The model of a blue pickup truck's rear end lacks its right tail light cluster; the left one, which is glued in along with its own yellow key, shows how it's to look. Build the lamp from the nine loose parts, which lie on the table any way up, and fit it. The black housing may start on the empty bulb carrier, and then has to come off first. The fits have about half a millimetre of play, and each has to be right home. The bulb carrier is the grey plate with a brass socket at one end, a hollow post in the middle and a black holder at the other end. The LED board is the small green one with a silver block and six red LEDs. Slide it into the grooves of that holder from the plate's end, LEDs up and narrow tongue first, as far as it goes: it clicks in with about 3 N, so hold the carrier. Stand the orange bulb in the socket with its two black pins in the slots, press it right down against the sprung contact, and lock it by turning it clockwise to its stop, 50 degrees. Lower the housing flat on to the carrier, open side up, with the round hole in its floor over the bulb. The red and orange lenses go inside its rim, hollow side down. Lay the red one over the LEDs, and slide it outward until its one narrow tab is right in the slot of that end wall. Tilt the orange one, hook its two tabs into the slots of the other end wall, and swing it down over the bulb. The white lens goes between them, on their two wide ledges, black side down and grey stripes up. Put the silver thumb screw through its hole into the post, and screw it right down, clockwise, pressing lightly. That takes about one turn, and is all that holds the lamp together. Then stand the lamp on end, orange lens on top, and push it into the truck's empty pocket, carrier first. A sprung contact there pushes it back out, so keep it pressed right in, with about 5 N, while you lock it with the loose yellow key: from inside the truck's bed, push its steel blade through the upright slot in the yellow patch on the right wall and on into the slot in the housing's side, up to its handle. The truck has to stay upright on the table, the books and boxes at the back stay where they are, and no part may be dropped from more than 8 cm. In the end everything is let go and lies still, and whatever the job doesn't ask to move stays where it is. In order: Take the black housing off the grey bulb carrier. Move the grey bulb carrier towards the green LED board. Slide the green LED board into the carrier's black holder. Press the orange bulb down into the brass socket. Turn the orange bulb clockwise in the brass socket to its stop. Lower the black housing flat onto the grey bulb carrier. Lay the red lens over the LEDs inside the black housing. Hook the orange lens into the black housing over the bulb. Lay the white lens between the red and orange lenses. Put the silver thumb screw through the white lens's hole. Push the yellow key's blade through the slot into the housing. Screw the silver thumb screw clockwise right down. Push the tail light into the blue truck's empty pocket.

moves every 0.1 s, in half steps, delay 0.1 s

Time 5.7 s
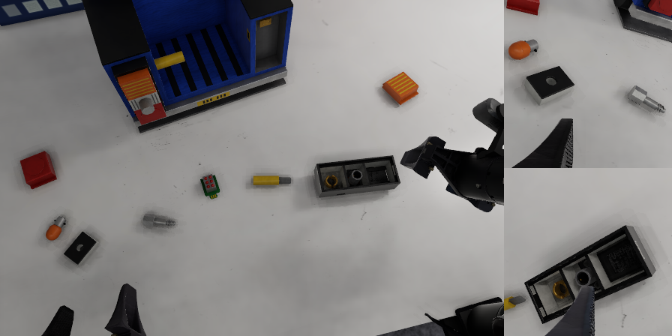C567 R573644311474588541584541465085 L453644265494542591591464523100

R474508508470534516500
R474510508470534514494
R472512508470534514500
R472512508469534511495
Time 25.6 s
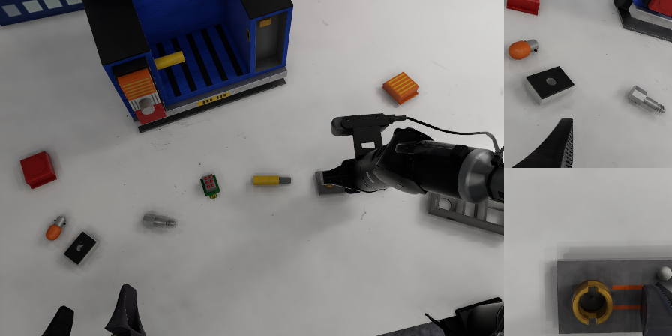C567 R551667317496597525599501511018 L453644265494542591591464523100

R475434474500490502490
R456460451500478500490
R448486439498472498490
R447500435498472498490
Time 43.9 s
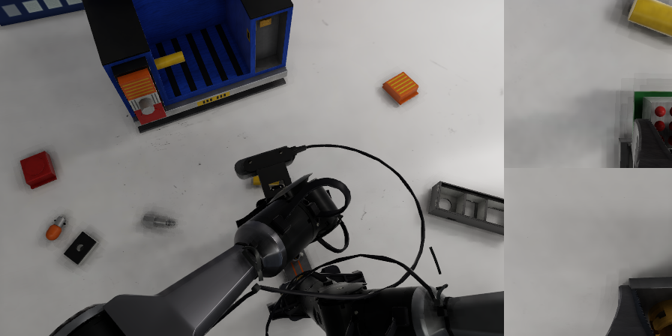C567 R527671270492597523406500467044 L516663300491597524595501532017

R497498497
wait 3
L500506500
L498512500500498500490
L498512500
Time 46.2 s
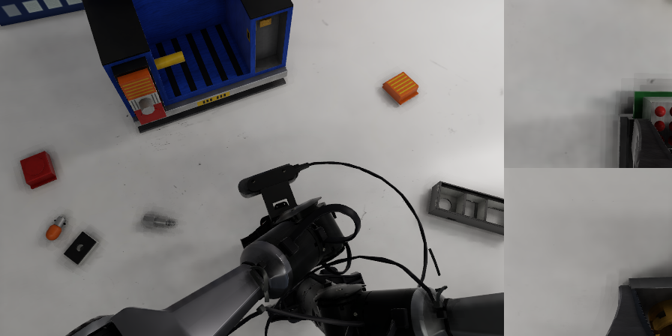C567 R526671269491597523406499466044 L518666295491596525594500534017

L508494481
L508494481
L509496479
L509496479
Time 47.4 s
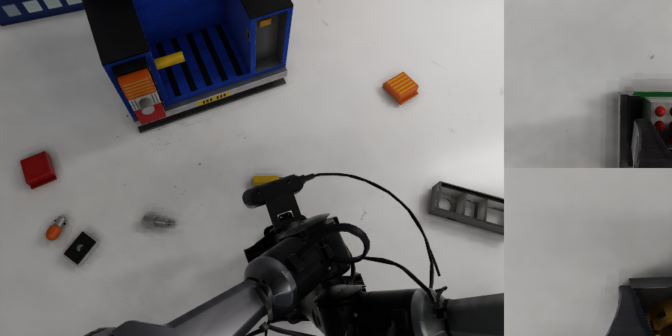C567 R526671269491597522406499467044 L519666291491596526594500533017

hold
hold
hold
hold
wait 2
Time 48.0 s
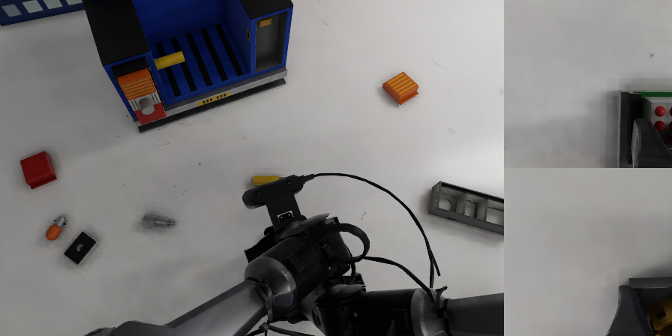C567 R526671269491597522406499467044 L519666291492596526594499533017

hold
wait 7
L500500500500502500518
L500500500500502500518
L500500500500500500512
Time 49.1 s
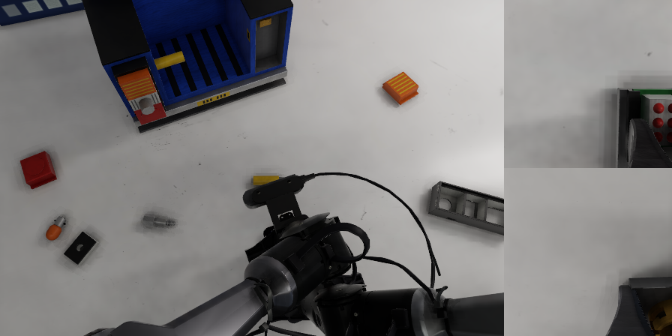C567 R526671269491597523406500467044 L520665291493596526594498533028

L491506502
R501502496 L489506504
R501502496 L491506504
R501502496 L491506504
L491506502
L495476495
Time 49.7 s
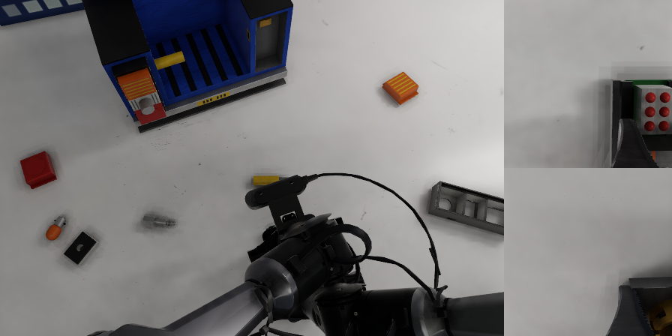C567 R526671270491597523406500466044 L520665290494596526594498533034

L499446487498500502500
L498450489
L484448497495488495500
L469450501493478492500
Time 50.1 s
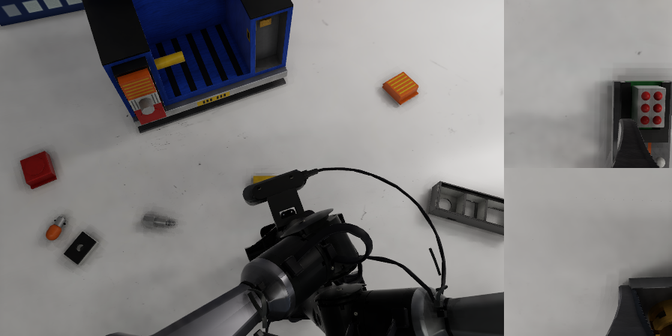C567 R526671270491597523406500466044 L519658290493596526594498534034

L450466513490466490500
L437484525490458490500
L432498528489454487500
L431504526489454487500
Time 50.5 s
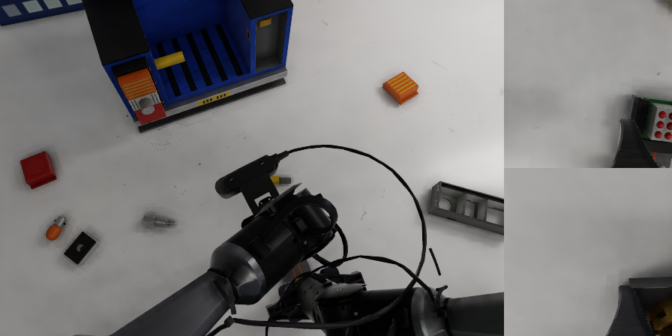C567 R526671270491597523406500466044 L510654295493598520585495552034

R498494500500508500490 L430506521490454488500
R498488502498514500490 L434506518491454486500
R496490507498528500490 L437504517493454484500
R497494514498536500490 L437504517493452484500
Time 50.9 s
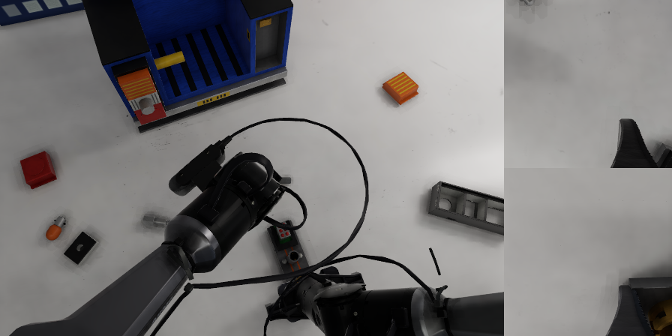C567 R525670269492597523404498471044 L497656298494599513568495573034

R498496518500544500490 L439502517496452483500
R499498522500548498490 L439502515496454483500
R499496522500550498490 L440502513496454483500
R499496522498550498490 L440502511498454483500
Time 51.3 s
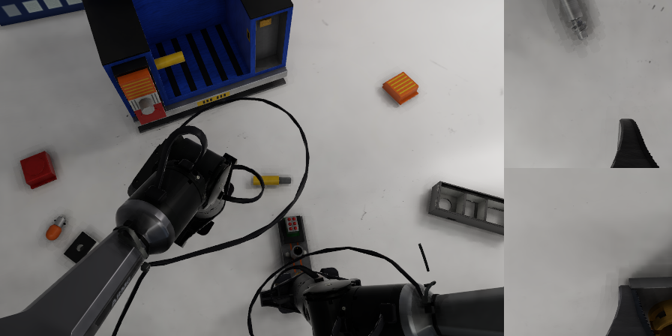C567 R525670272497597524400498495044 L485657301499600509547493588034

R499496522498550498490 L443502510498452483505
R501496523498550498490 L443500510498452483505
R501496523501548496490 L443500508500452484500
R501496523501548496490 L441500505500454484500
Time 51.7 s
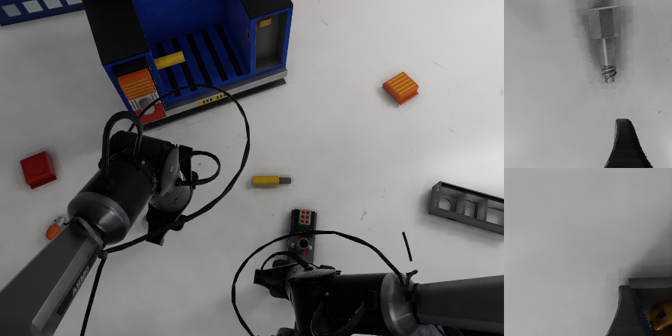C567 R524670275503597523402498521044 L474657302504600507522492597038

R500496520500548498490 L442498503502454484500
R502496521498550498490 L442498503502452484500
R502496521498548498490 L444498502502452484500
R500496518498544498490 L444498502502452484500
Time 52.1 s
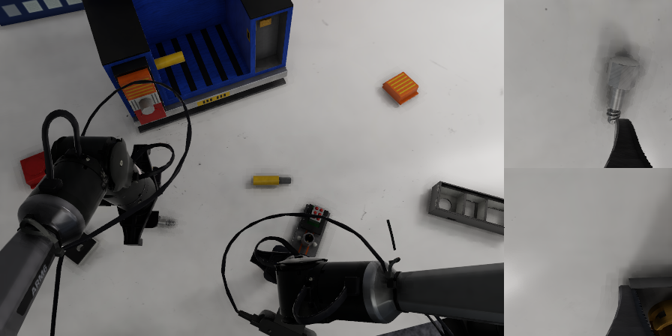C567 R523670278509597521411498546044 L463657302509599508495492600038

R502500517501532496490 L445498500502452484500
R505504513501520496490 L443496498503452486500
R506504510501512496490 L444496496503452486500
R505500507501506496490 L444496496505452487500
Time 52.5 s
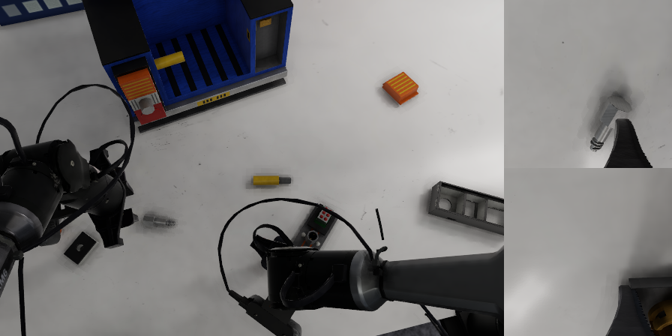C567 R523671280512597520418499557044 L454657301512599511472493596038

R503498507 L444496494505452485500
R503500505 L446496492505452485500
R505500505 L446496492505452485500
R503498505 L445496490505452487500
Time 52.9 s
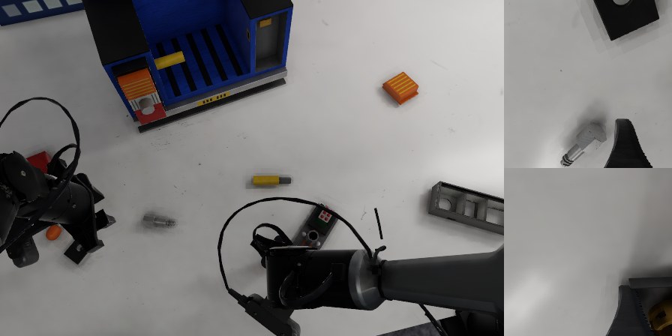C567 R523671280512597520418499557044 L443657299516597516445495584038

R503500505 L445494488507452487500
R503500503 L445494488507452487500
L446494486507452487500
L448494486507452487500
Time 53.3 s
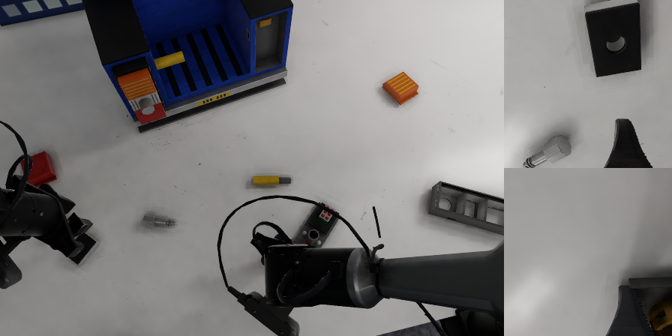C567 R523671280514597520419500558044 L433657296516596523425497567038

L465496490506466491500
L471496492506472493500
L471496492506474493500
L471496492506472493500
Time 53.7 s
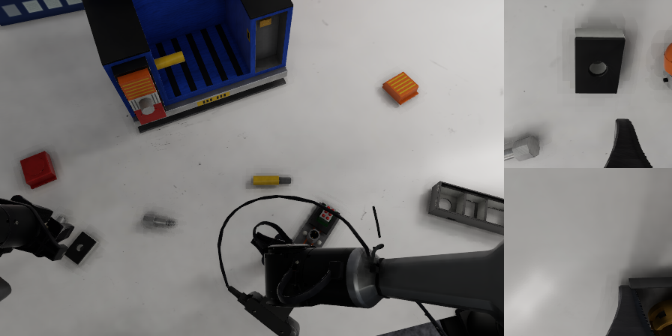C567 R524671280514597520419500558044 L427657293516595527415499553038

L479496493505476495500
L483496494505480497500
L484496497505482497500
L484496497505484495500
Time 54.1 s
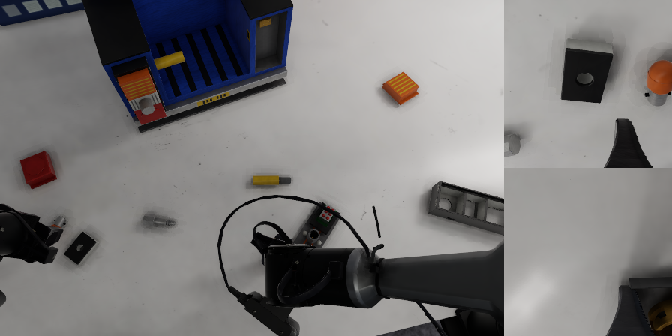C567 R524671280514597520419500558044 L423657291514594530410500544038

L486496497505484495500
L486496497505484495500
L488496497505486497500
L492496500505488497500
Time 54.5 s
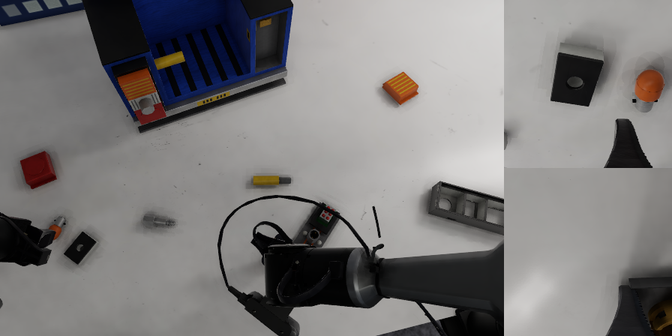C567 R524671280514597520419500558044 L421657290514594532407501538038

L498496502502492498500
L499496504502494498500
L501496504
L501496504
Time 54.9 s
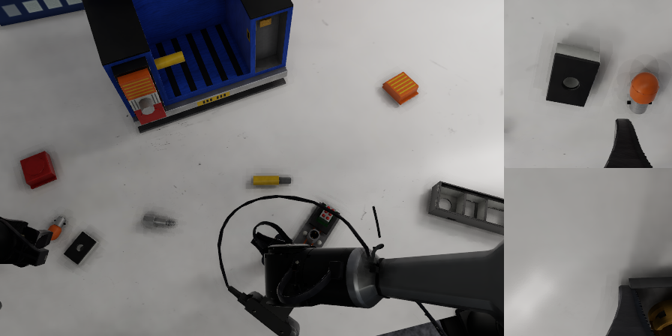C567 R524671280514597520419500558044 L420657290513594532406501535038

L501496504
L501498504
hold
hold
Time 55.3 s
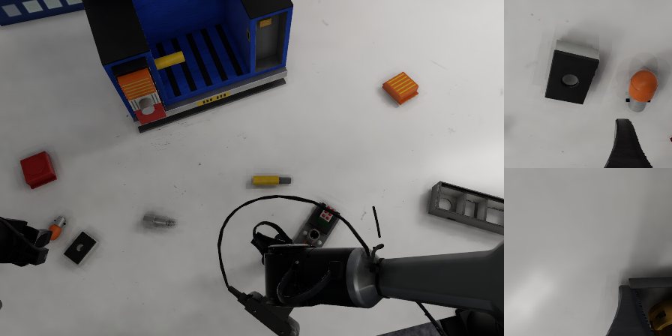C567 R524671280514597520419500558044 L420656290513593533406501534038

hold
hold
hold
L502520502502502498500
L503540507504502499500
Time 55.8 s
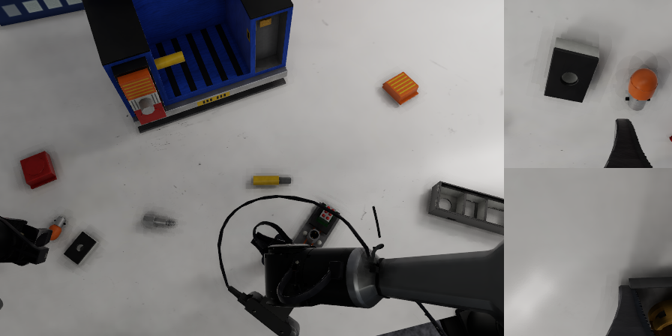C567 R524671280514597520419500558044 L420656290513593534406501533038

L503536507
L501540506
L502538509502504500500
L502540509
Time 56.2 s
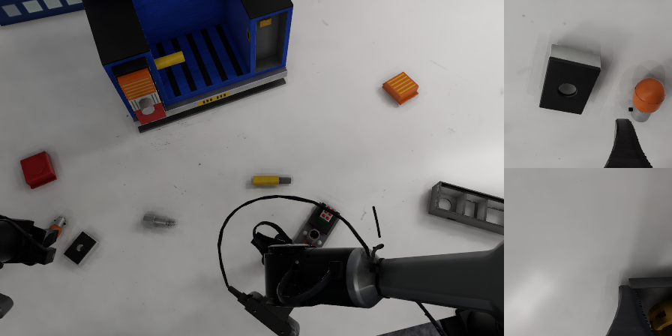C567 R524671280514597520419500558044 L420662292513592537406500533038

L505536507
L505530507
L505526505500504500500
L505524507
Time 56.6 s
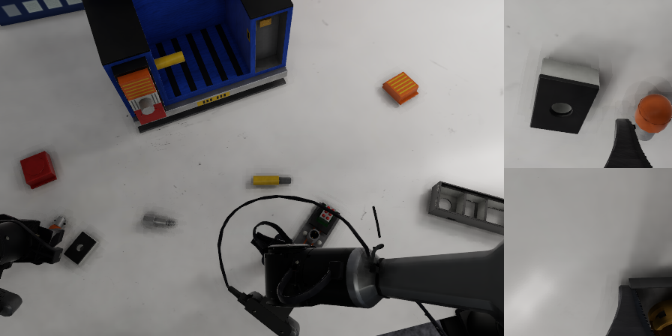C567 R524671280514597520419500558044 L420666293513592538406500533038

L505524507
L507524508
L507524506
L505518503
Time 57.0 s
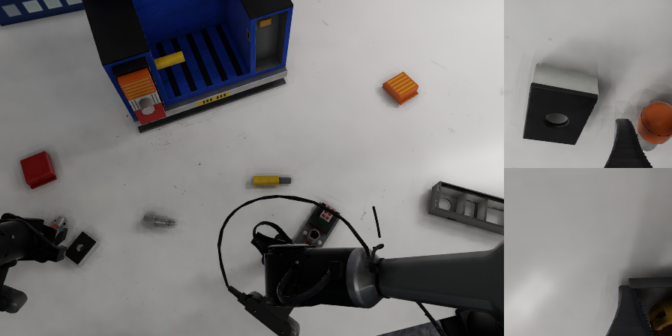C567 R524671280514597520419500558044 L421669294513592538406499533038

L504514501
L504510499
L504508499
L504508499
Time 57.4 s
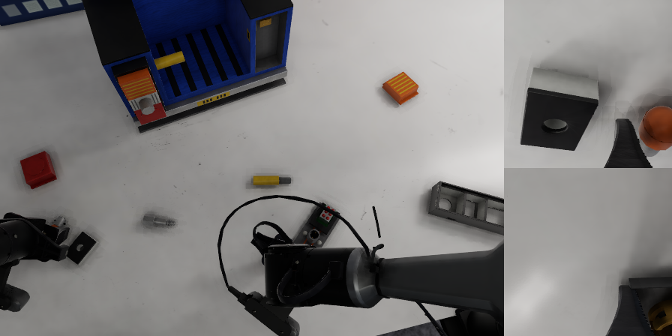C567 R524671280514597520419500558044 L421669294513592538406499533038

L504508499
L504508499500502500471
L502504498500502500471
L502502500500500500485
L502502500500500500491
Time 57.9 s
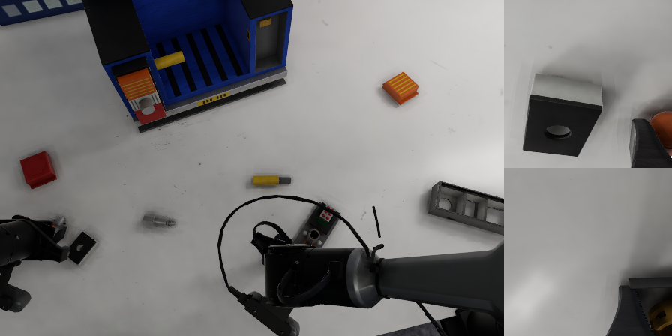C567 R524671280514597520419500558044 L421670294513592538406499534020

L500502500500500500491
L500502500500500500491
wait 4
R500500500500500500518 L500470500
R500500500500500500518 L498440502502502502490
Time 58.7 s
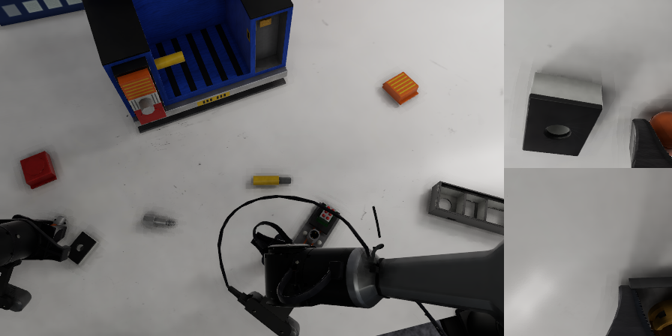C567 R524671280514597520419500558049 L421670295513592538406499534020

R500500500500500500512 L497434503
L511436513506516510490
L528448523509526514490
R497470493 L539464527511536517490
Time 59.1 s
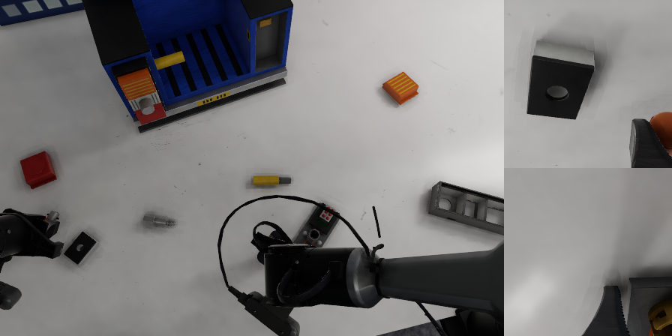C567 R524671280514597520419500558060 L422662296512591539408495539020

R495442487500500502500 L541476530510538519490
R492440488 L527484525509530516490
R505438505495508505500 L526486522511528517490
R520440523493514505500 L527488525512532521490
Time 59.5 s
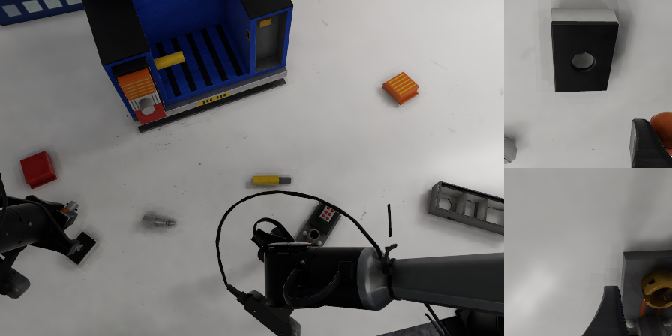C567 R524663280514597520420500560060 L429661300513591539417488555020

R523450526493516503500 L524488520510528519490
R534468538495520505500 L522488519511526517490
R542482548493524505500 L522488519511524517490
R553490557493528505500 L526488520513528517490
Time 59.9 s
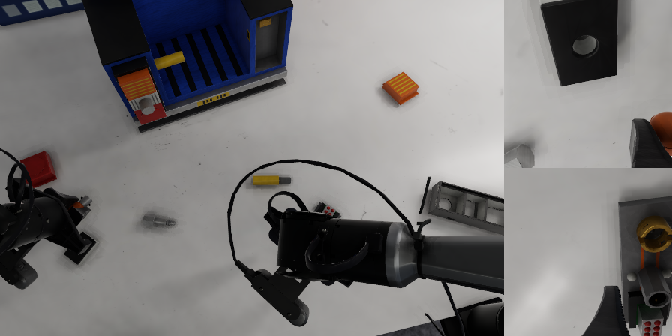C567 R530657287515598516427500569060 L434662302512590541429479567020

R539496537495520505500 L517486516510518512490
R542498532495520505506 L517486516510520512490
R549498538494522507506 L523486517511522515490
R556496545494526509500 L529486519513526517490
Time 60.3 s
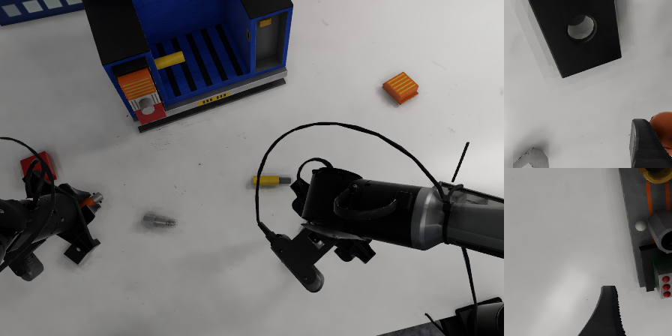C567 R539656294517598511437503578065 L438662305512590542439473574020

R562496545496530509500 L531486519513528517490
R562496543495530511500 L533486520515528518490
R559498538495528511500 L531486519513526515490
R562498532497530512500 L531484517515528518490
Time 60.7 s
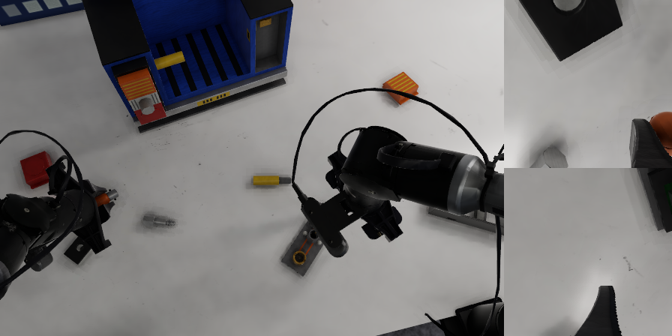C567 R551656302516599505452504588066 L444663307512589544454465582020

R565498529497532512500 L535484518515530518490
R558498525500528510500 L531484515513526515490
R561500522500528510506 L533484516515528516490
R567500519499532512506 L535484516515530518490
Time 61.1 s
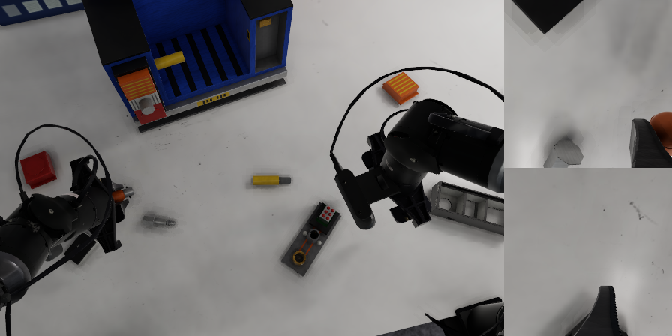C567 R561655305514599501467504594067 L450663308512588546469459586020

R558500515500528510500 L531484515515526516490
R559500509502530511500 L533482516515526516490
R566500509504532511500 L538482515516530518490
R554500506504528511500 L532482513515524516490
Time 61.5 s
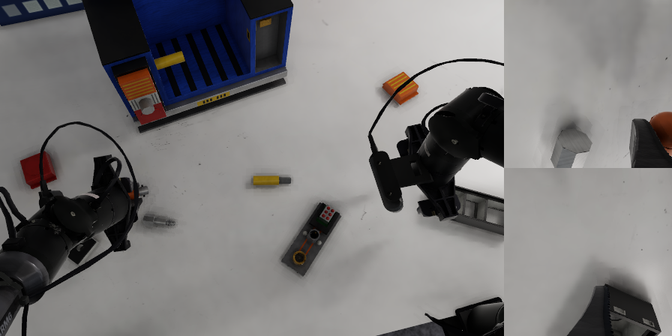C567 R573655307511599498484504599071 L456663310513586549487453587020

R557502502504530511500 L536482512516526518490
R562504497504534511500 L541482511516530518490
R549502499504526509500 L530480511515526516490
R552502495506528510500 L533480509516528518490
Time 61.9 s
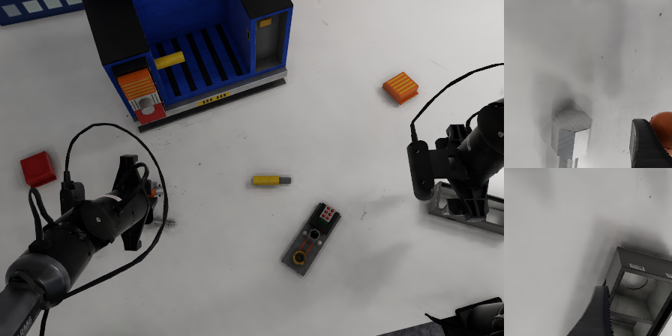C567 R586656306507600496505504600071 L464663310514585552507447585020

R555502494506530510500 L537480508516528518490
R546504494507528508500 L533480507515524514490
R538504494507524508500 L531478507517526514490
R532502493507522506500 L529478507517526516490
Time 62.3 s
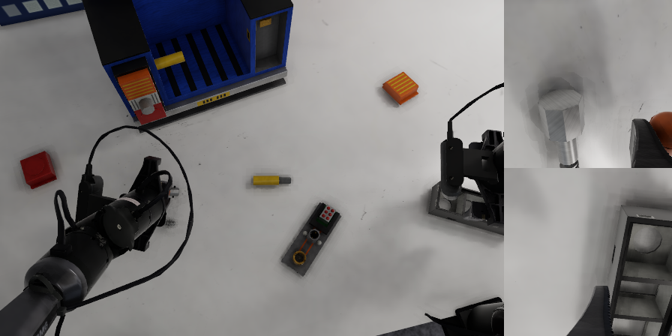C567 R595656304503600496521503598071 L469663310515583554524444580020

R528502492507520506500 L529478508515522514490
R521502497507516506500 L523480509514516509490
R510502502507510506500 L519480508514516509490
R501500506505504503500 L517480506512516509490
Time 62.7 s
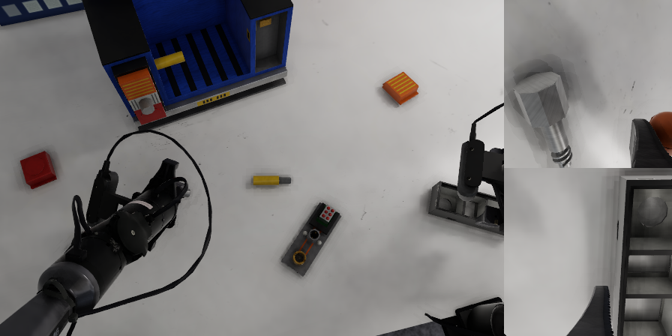C567 R600656302501600497530503595071 L474662310516581556535442574020

R496500507505502503500 L517480506512514509490
R496500507505500503500 L517480506513512507490
R496500507 L517480506513512507490
R496500507 L517480506511512507490
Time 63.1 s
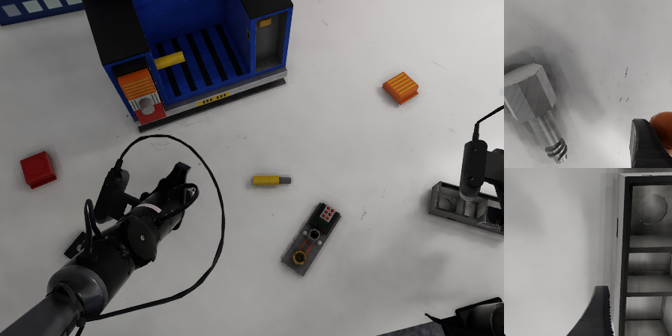C567 R600657302501600498530502595071 L477662310517580557543442569020

R496498507 L513480507509510504490
R497500503 L507480508510506502490
R500500502 L502480509508504502490
L500480508508502502490
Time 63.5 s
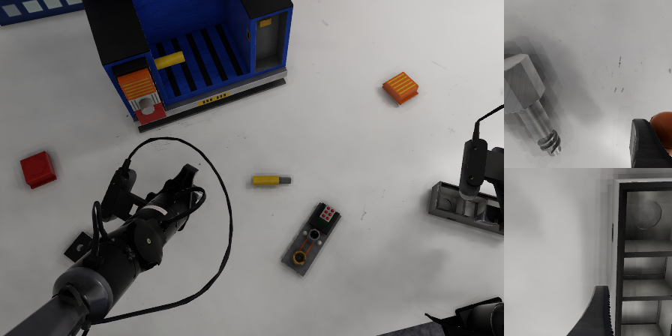C567 R599656303500600499530501595071 L479662310517580558546442567020

L500480508508502502490
L500480508508502502490
L500484508506502501490
L499490506
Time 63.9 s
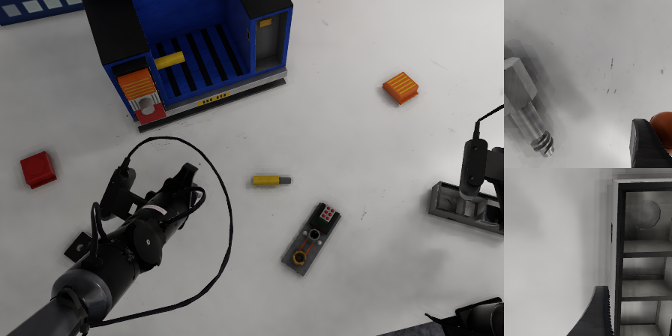C567 R599656303500600499530501595071 L479661310517579559547441565020

L499494504
L499496504
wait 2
L519496498507512508490
L538494494511524515490
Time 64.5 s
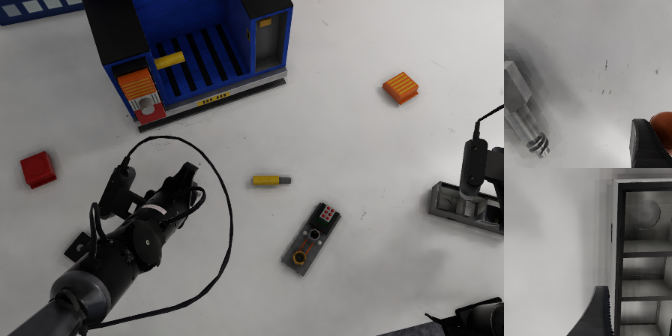C567 R599656303500600499530501595071 L479660310518578560548440564020

L554494489516534520490
L555496484518538522490
L554498479517538524490
L554498477519538525490
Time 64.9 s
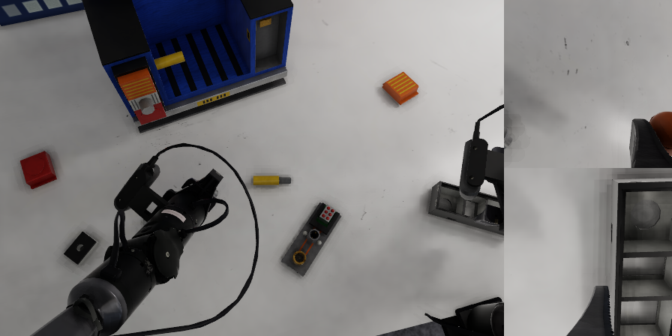C567 R599656303500600499530501595071 L488658309522574564567441545020

L555498475519536525490
L551498474520534523490
L549496472520534523490
L549496472520532523490
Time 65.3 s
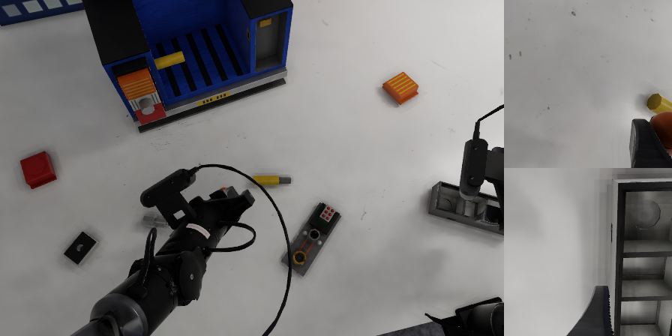C567 R599656303500600499530501595071 L497657306526570566581447524020

L550496470520534523490
L546494467521534523490
L545496465522532521490
L545494465522532521490
